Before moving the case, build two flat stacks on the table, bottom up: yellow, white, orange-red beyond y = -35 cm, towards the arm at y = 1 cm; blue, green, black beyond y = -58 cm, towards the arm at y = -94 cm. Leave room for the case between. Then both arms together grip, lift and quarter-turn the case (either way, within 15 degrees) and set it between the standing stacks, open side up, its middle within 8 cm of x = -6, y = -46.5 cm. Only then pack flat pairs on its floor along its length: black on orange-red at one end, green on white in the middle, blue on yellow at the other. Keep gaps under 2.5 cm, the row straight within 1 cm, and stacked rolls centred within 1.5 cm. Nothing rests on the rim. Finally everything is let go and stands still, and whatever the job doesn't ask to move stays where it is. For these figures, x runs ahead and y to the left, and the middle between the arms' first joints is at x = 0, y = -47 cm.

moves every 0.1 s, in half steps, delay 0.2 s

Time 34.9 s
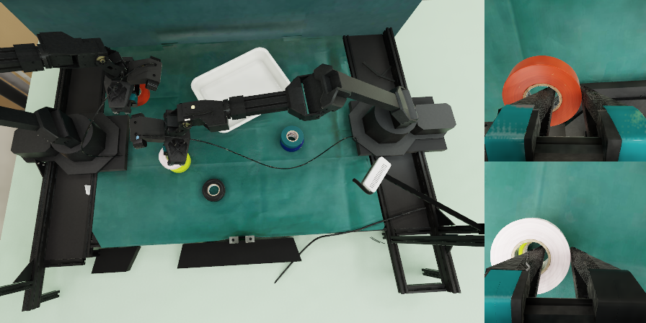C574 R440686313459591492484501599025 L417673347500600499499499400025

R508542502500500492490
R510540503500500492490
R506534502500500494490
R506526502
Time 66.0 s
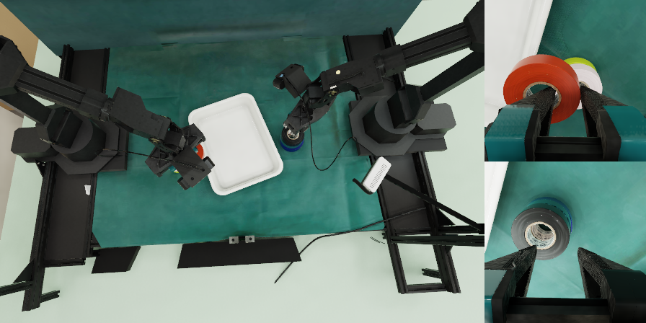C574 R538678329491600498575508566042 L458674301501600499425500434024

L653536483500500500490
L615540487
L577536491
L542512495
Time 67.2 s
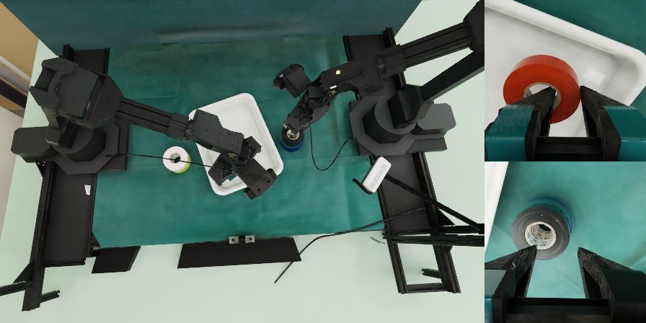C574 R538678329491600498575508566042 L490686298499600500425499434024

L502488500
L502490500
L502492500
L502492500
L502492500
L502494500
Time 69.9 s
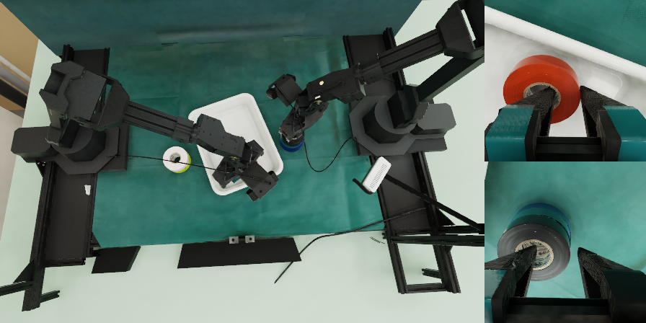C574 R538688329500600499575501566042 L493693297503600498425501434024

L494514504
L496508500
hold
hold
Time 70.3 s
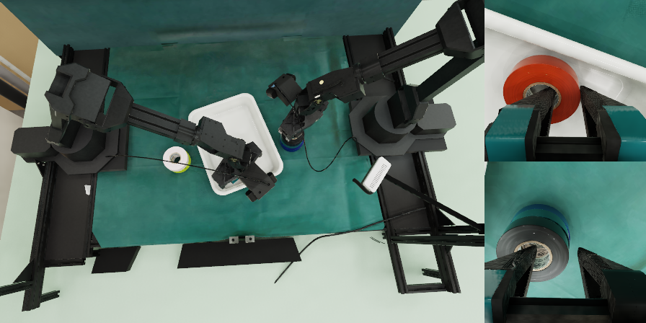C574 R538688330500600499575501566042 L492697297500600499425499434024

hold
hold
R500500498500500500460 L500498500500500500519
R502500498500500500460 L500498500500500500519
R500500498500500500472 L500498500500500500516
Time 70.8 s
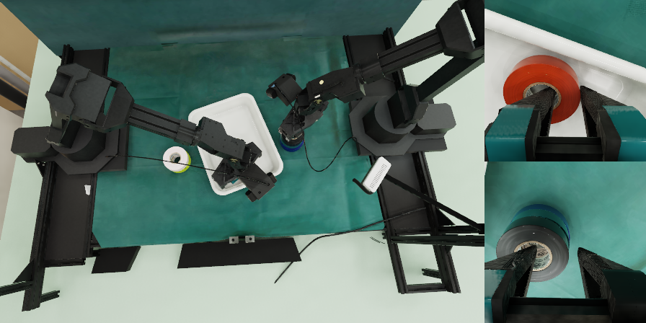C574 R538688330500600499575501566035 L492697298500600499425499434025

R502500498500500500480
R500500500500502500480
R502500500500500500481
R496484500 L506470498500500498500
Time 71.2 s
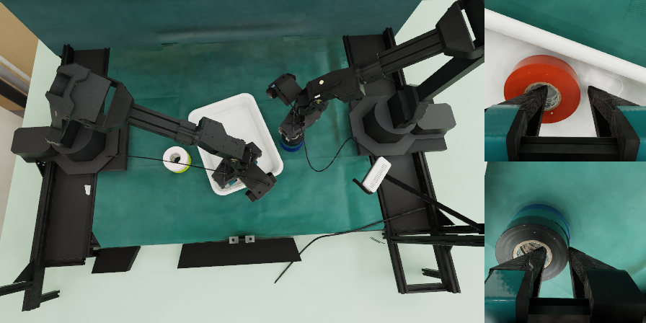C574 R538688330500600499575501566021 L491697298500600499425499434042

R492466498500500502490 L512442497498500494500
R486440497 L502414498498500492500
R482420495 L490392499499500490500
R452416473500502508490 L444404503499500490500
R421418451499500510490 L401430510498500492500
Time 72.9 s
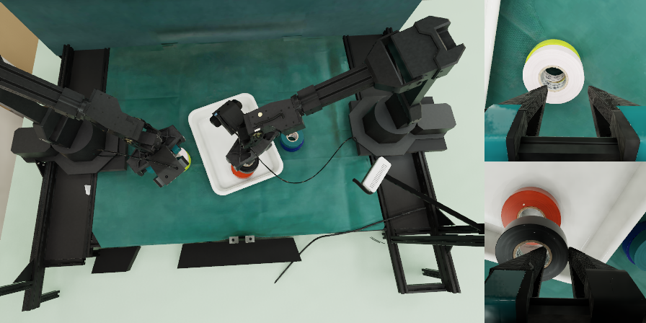C574 R503681307502600499576499565021 L441683304507600497425504434042

R490486493 L494506498
R494490496 L496506496
R498494498 L496504496
R498494500
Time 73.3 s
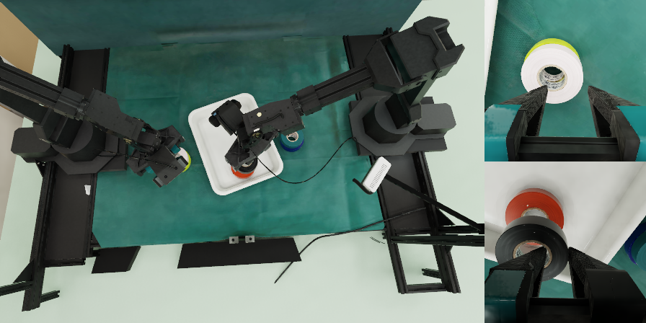C574 R502681306501600499576500565021 L441683304507600497425504434042

R498494500
R498496500
R500496500
R500496500
R500496500
R494510502 L498510500500500502500
R488524503 L496518500502500506500
R488534505 L494526500502500508500
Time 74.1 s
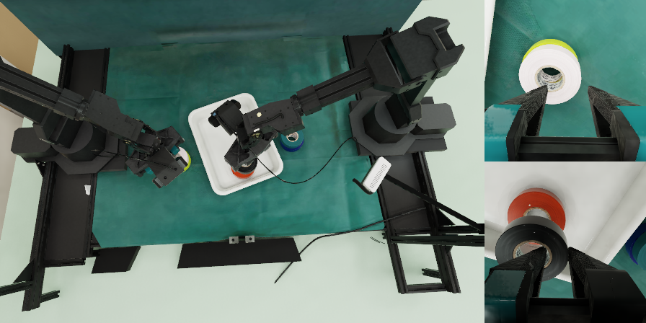C574 R501681306500600499576500565021 L440683303507600497425504434042

R492544505 L496526500502500508500
R496536506 L498518500
R500534508 L498520502502500506500
R504534508 L498520500
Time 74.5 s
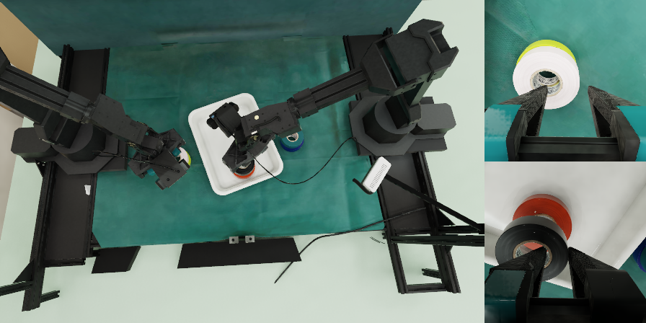C574 R499684305499600498576502565021 L440687303504600498425502434042

R505536508 L498522500502500506500
R507534508 L500518500
R509536511502500494490 L498518502
R509536511502500494490 L500518500502500504500
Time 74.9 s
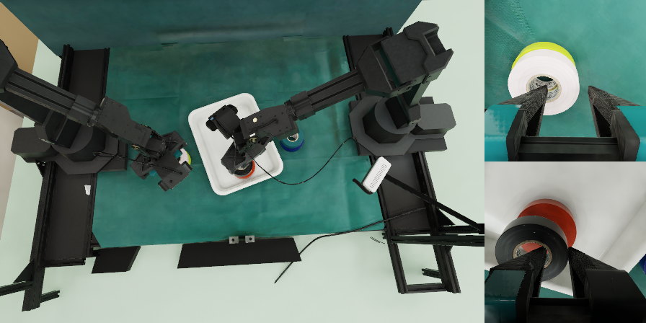C574 R498686305498600498576503565021 L439690303501600499425500434042

R511536511502500494490 L500520500
R511530509 L500514502
R509524509 L502506500
R509522509
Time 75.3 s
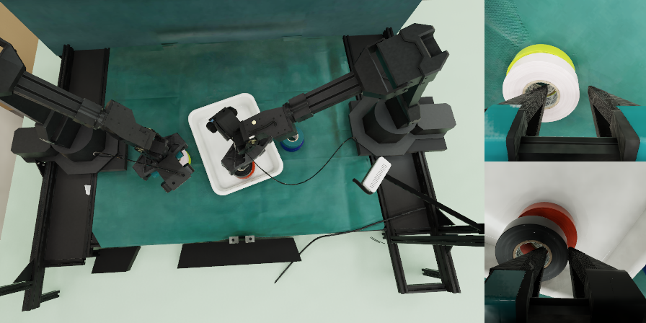C574 R498689305498600498576503565021 L439693303499600499425499434042

R509520509
R509518509
R509518509
R509516509
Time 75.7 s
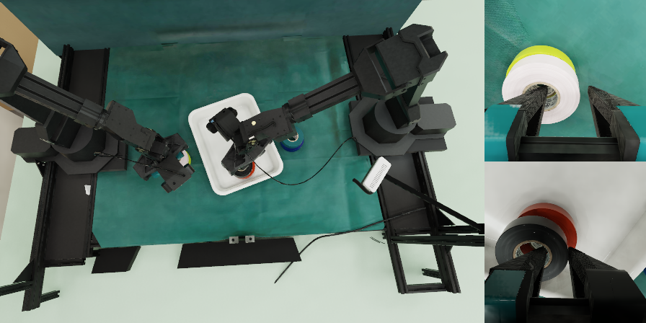C574 R498690305498600498576502565021 L439693303499600499425499434042

R505510508
R502504506
hold
hold
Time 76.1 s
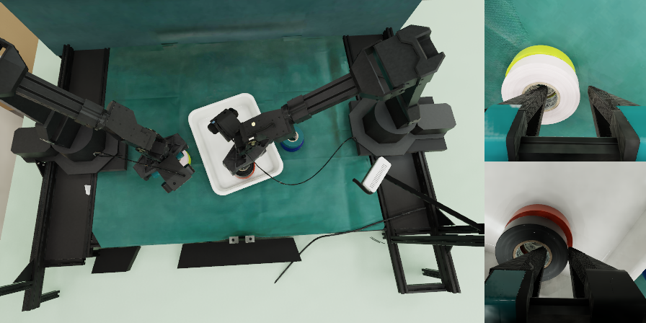C574 R499692306500600499576501565021 L439693303499600500425499434042

hold
hold
R500498498500500500523 L500498500500500500460
R500498498500500500523 L500498500500500500460
R500498498500500500518 L500500500500500500473
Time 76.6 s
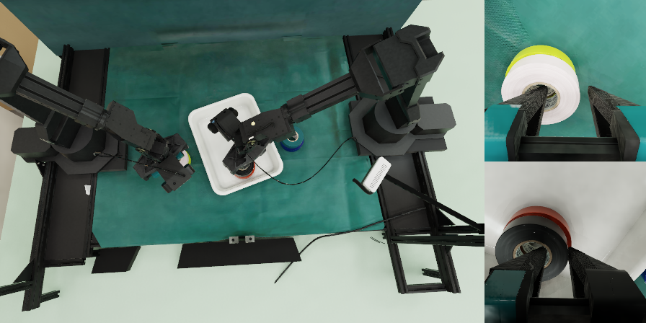C574 R499692307500600499576500565022 L439693303499600500425499434035

L500500500500500500475
L500500500500500500475
L500500500500500500475
R494472498500500504500 L506476498498500498490
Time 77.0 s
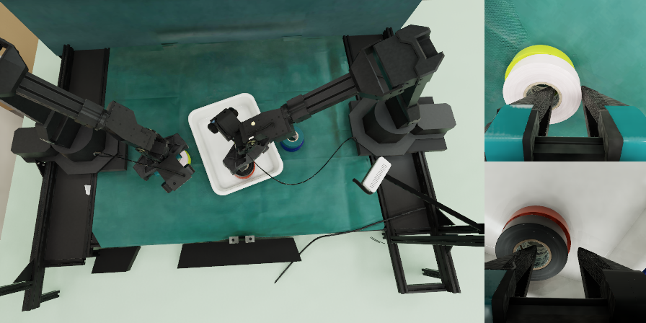C574 R499692307500600499576500565042 L439693303499600500425499434026

R488442497498500508500 L512454497498500494490
R504414506498500508500 L530424504498500494490
R519392515497500510500 L543406511
R564414540500500508500 L586416529498500494490
R602450562500502506500 L622432542498498492490
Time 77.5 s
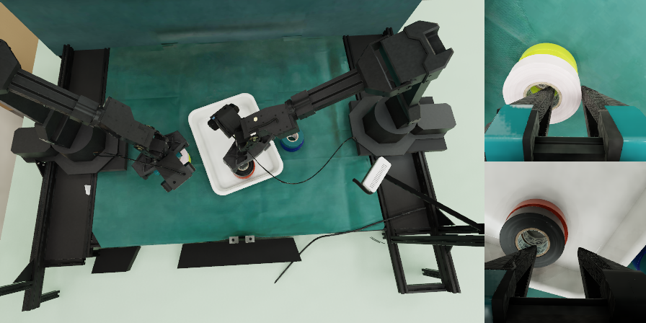C574 R500687307500600499576500565042 L441688303499600499425499434026

R623484578 L641464551498498494490
R629502580500502506500 L645488553
R626518576 L641512551500498500490
R620526571500500506500 L635526548
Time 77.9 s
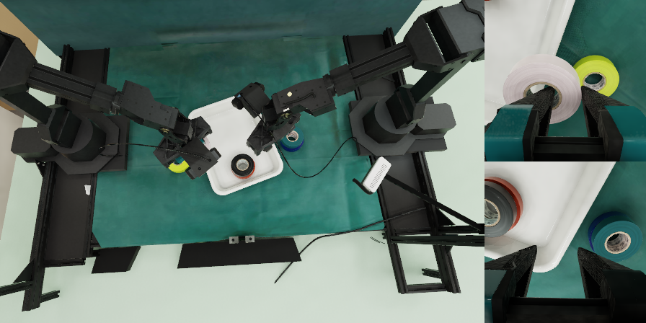C574 R517677317496600499576504565042 L462677308502600499424501435026

R587534551 L598532536
R558538534 L566532528
R529530514 L533516516
R514516505 L517502509
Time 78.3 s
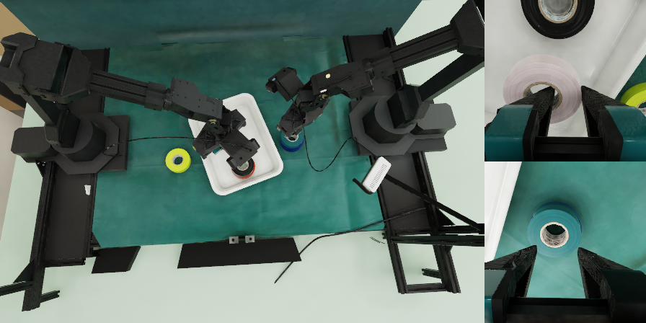C574 R535680328493600499576506565042 L482683315501600499425500434026

R504506502 L508492504
R504506502 L506488504
R504506502 L506488504
R502504502 L506488504
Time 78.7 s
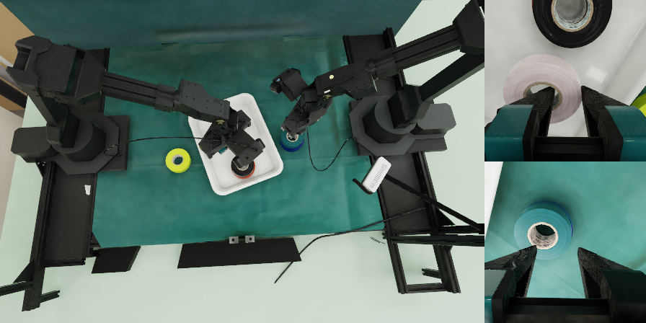C574 R537683329493600499575506565042 L484685316501600499425500434026

R502504500 L506490504
L504490504
L504492504
L502492502
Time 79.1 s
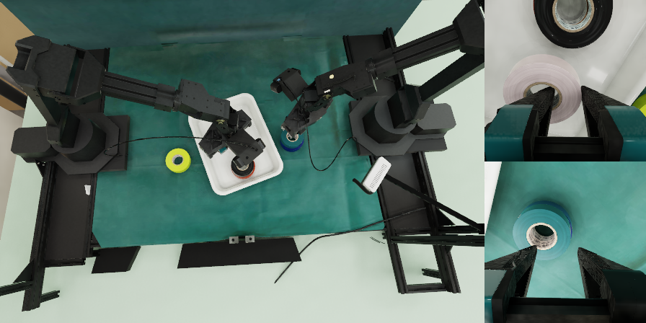C574 R537683330493600498576506565042 L484685316501600499425500434026

L502494500
L502494500
L500494500
L500494500
L500496500
hold
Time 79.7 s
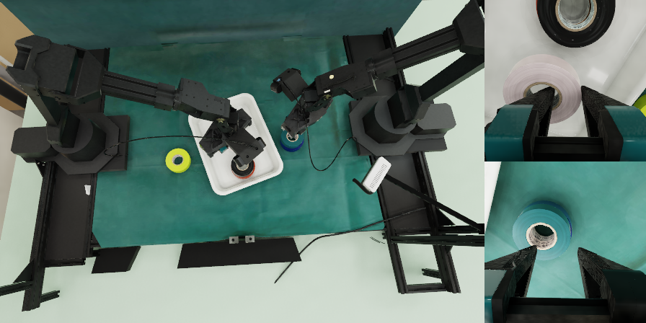C574 R538683330493600498576506565042 L485684317502600499425500434026

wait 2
R502510500500500498500 L498522502502500504490
R506520500500500494500 L498540502
R508524502500500492500 L498552502502500506490
R506522502500500492500 L494560502500500508490
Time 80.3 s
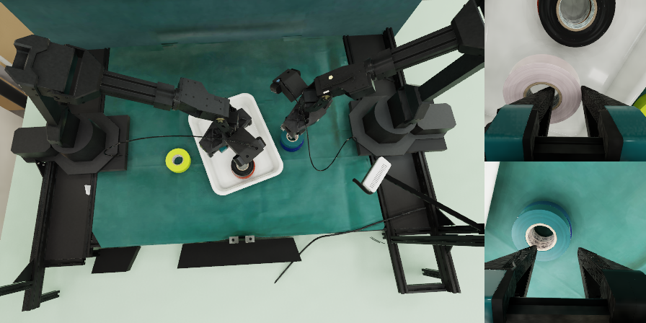C574 R538684330494600499576505565042 L485684317503600499425501434026

R504514500 L488552501499500510490
R502516500 L488548501500500508490
R500516500500500498500 L488548499502500508490
R502520500 L488548499502500508490
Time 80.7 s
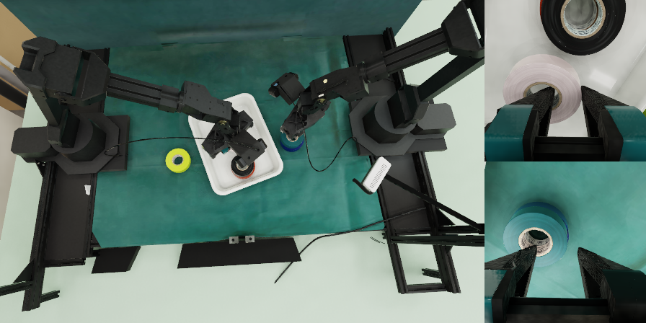C574 R538688330498600499576502565042 L486688317503600499425501434026

R502518500500500496500 L488544499502500508490
R504516500 L486544497500500508490
R502516500500500496500 L486544497500500506490
R502518500500500496500 L484546497500500508490
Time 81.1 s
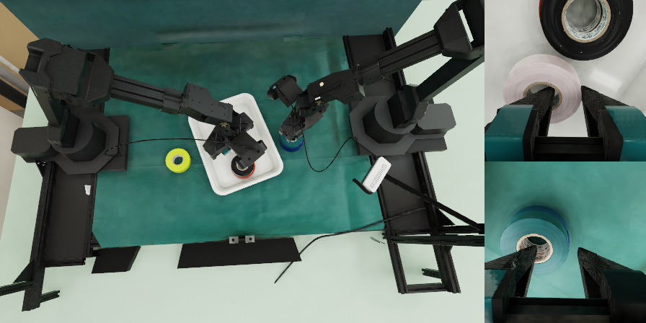C574 R538690330499600499576502565042 L486691317502600499425501434026

R502512500 L486540497500500508490
R502504500 L486534499500500508490
L486530499500500508490
L486528499502500508490
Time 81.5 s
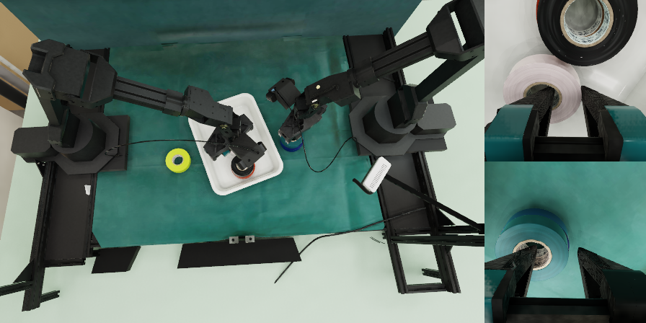C574 R538693330501600499576500565042 L486694317503600499425501434026

L486528497502500508490
L486526499502500506490
L488520497
L492512500
L496508500
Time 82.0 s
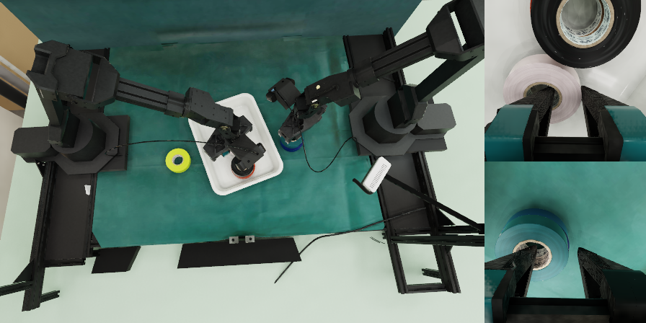C574 R538693330501600499576500565042 L485696317501600499425500434026

hold
hold
hold
hold
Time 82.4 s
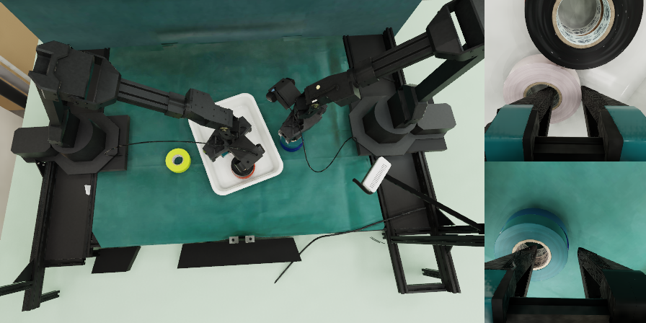C574 R539693330501600499576500565042 L485697317500600499425499434026

R500500500500500500460 L500500498500500500517
R500500500500500500460 L500498498498500500517
R500500500500500500472 L500498498500500500515
R500500500500500500480
R500500500500500500480
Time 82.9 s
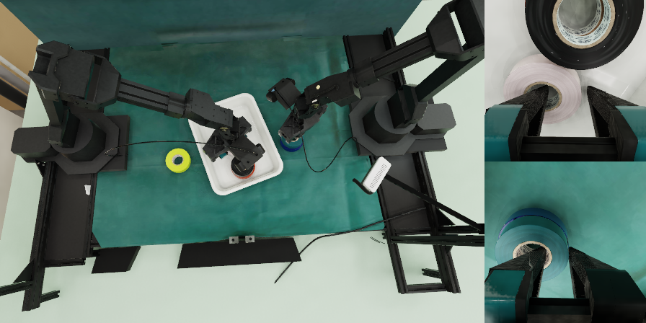C574 R539693330501600499576500565021 L485697317500600499425499434041

R500500500500500500480
R494478500500500504490 L506470498498500498500
R488458499500500508490 L512440499498500494500
R470426498500500508490 L491412491498500492500
R454406495 L471388486499500490500
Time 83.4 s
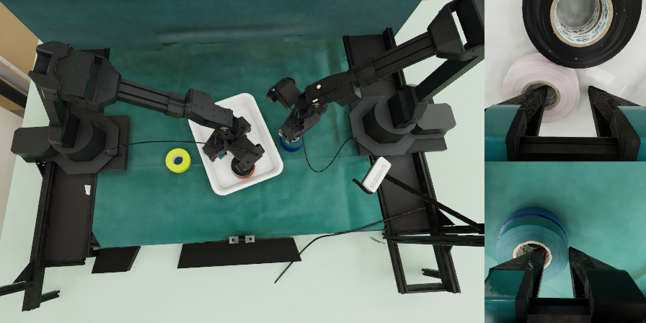C574 R539692330501600499576500565021 L484697317498600499425498434042

R412408491500500506490 L420414473498502492500
R377418486500500508490 L378450462
R351446483500500506490 L356484455
R345468480 L350500455498500496500
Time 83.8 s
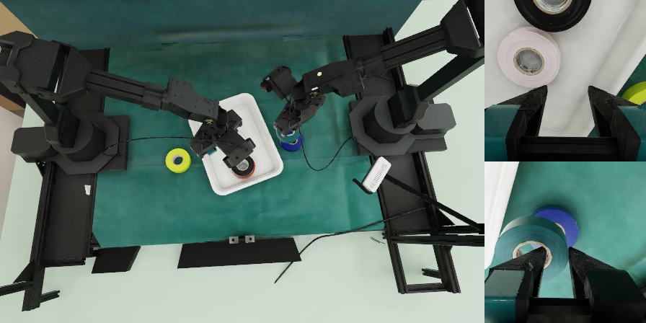C574 R530678329499600499576502565021 L475684315501600499425500434042

R349498479500500500490 L354514457498500494500
R355518477 L358522459498502494500
R393530481500498500490 L398530470
R427530485 L433536482498502496500
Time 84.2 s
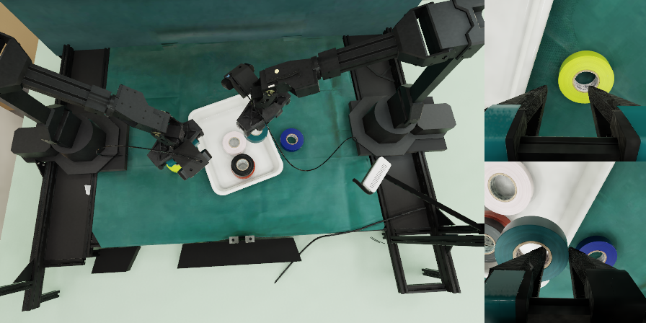C574 R506675327499600499576501565021 L449683307503600498426501433042

R459516489 L468526492
R477500491 L488512499
R483490491 L498504500
R485488491 L498504500
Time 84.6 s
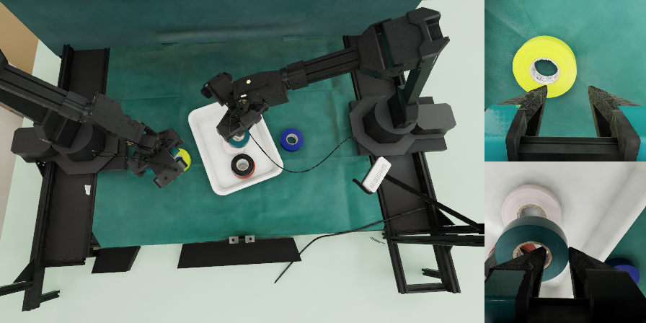C574 R496681326501600499576500565021 L438688304506600497425502434042

R487488491
R487488491
R489490491
R492492496
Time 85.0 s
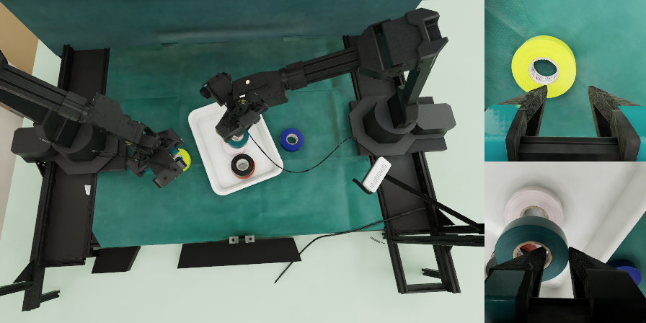C574 R495681326500600499576500565021 L438688304506600497425503434042

R496496498
hold
hold
hold
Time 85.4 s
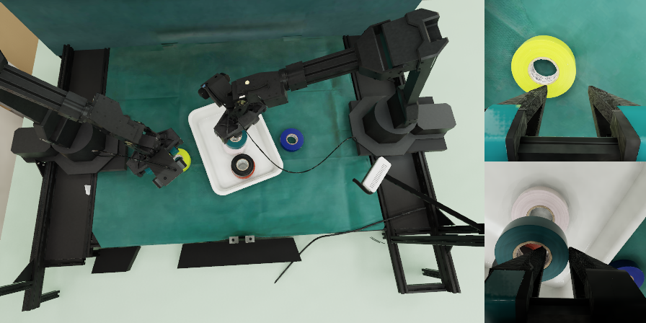C574 R494680325499600499575502566021 L438688304506600497425503434042

R496514504500500498490 L506510496
R492528507 L512516495500500496500
R493540510 L514524495
R495540510 L510524495500500500500
R499530510 L504520498
R503528510 L502520500
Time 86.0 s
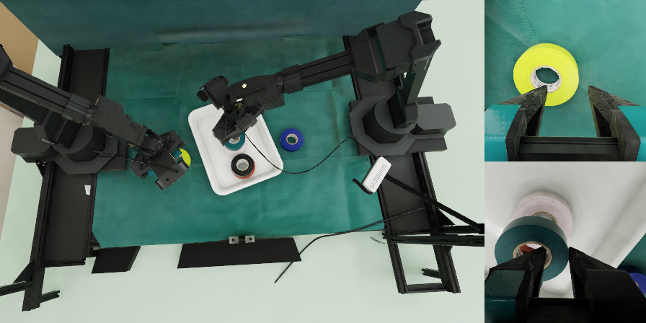C574 R492684325499600499576502566021 L440691303508600497425504434042

R507528510 L502522500502500504500
R509530511 L500522502
R509528511 L498520502
R511528511 L502518500502500502500
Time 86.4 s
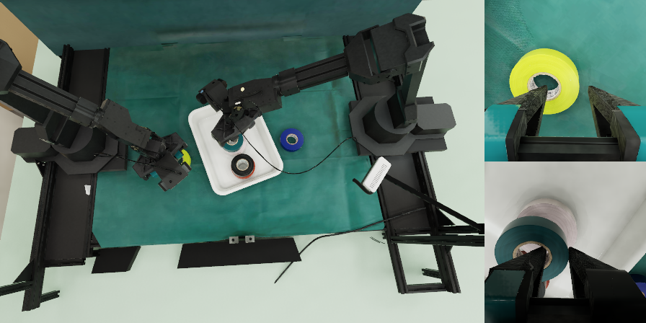C574 R491687325498600499576503566021 L440694303506600497425503434042

R511528509 L500520502
R511530509 L498520500502500504500
R509522509 L498514502
R511516509 L498508502
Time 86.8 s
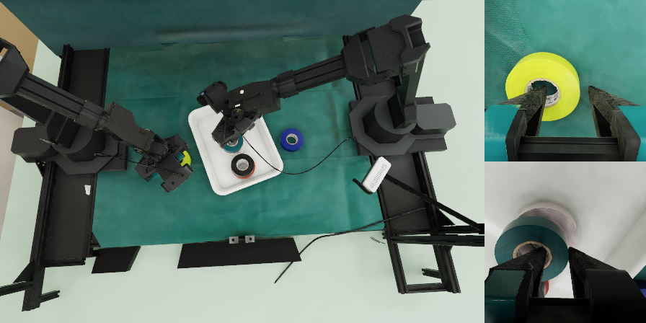C574 R491690325498600499576503565021 L440697303505600498425502434042

R511512509
R511512509
R511510509
R511510509
R508508506
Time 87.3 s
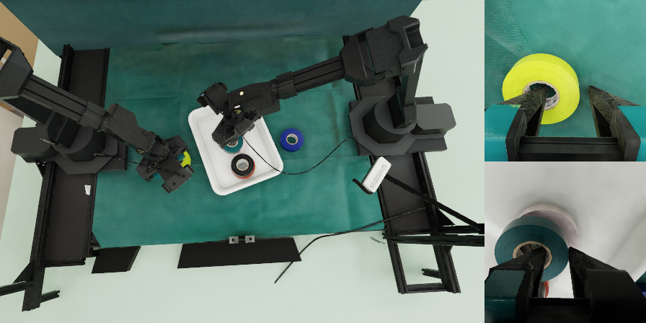C574 R491691325498600499576502566021 L440698303504600498425502434042

R504504506
R504504502
hold
hold
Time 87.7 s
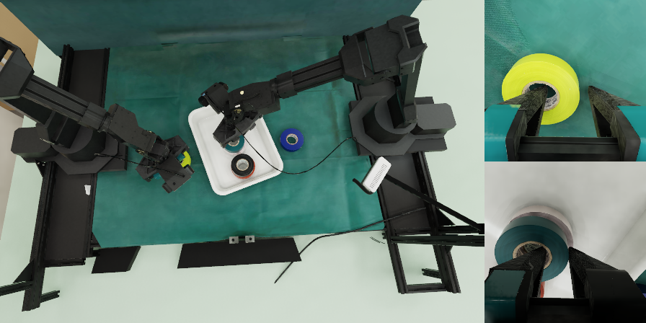C574 R492692326499600499576501565021 L440698303504600498425502434042

hold
hold
R498498500502500500522 L502500500500500500460
R498498500502500498522 L502500500500500500460
R500500498500500498518 L502498500500500500472
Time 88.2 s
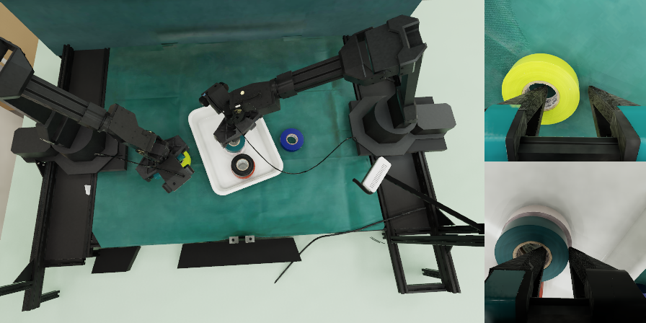C574 R492692326500600499576501565022 L440698303504600498425502434035

L500498500500500500475
R494496500 L500500500500500500475
R496498498 L500500500500500500475
R490468497500500504500 L506476498500500502490
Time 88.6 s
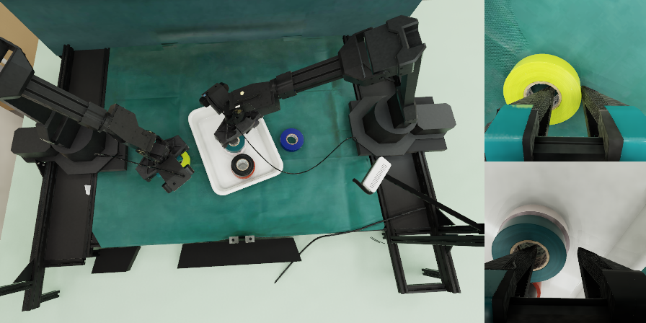C574 R493693326501600499576500566042 L440698303504600498425502434026

R486440499500500506500 L512450497500500504490
R512416501500500508500 L529420512
R538398502500500508500 L544400527
R592426506500500506500 L574408561
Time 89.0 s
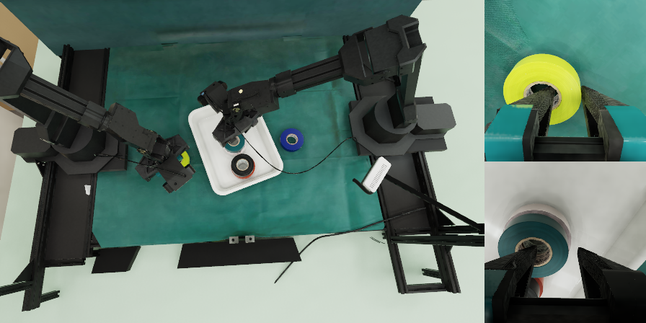C574 R492689326501600499576500566042 L440694303500600499425500434026

R632464508 L601422586500498494490
R654500509 L616450605500498494490
R660520508500500504500 L618474607
R656534508 L616496605500498500490
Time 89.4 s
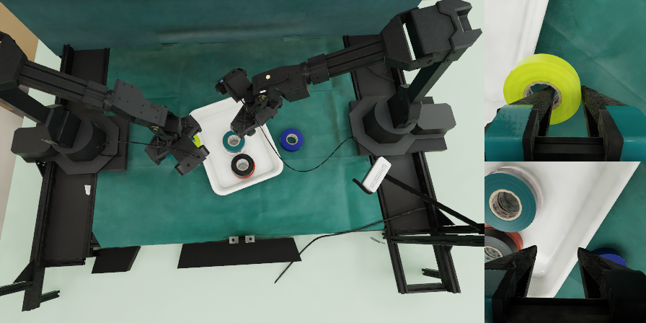C574 R508679327498600499576502565042 L453681313501600499425500434026

R650542507500500504500 L614508601
R610546505 L586520575
R574546503500500502500 L559526550
R540532500 L531514522
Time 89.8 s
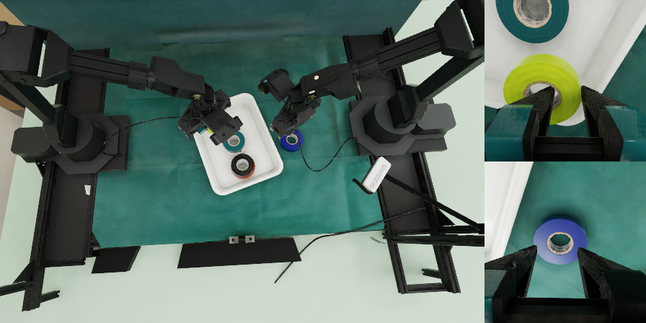C574 R530682329495600499576505565042 L470681329500600499425499434026

R522518499 L518498505
R514510499 L512490501
R510508499 L510488501
R510506499 L510488501
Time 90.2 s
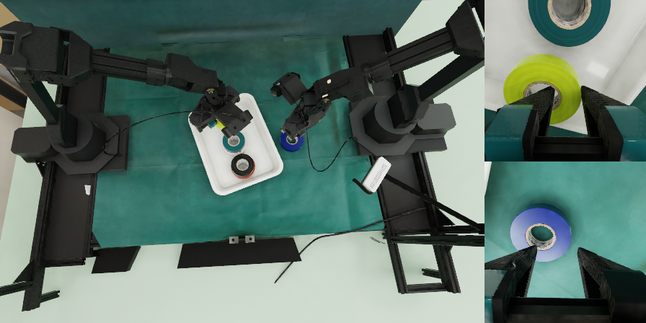C574 R538687330493600499576506565042 L476686336499600499426499433026

R510506499 L508488500
R508506498 L506490500
R506504498 L506490500
L504492500
